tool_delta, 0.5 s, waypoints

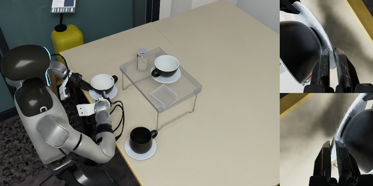R -154 972 861, -8 59 80, -24 -79 56, 8. L -226 972 929, 79 60 -13, -56 79 24, 8. Camera 1020, 0 73 68, 100 -1 0

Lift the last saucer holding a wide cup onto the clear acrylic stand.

R489513427497505497492 L541433486501496499492
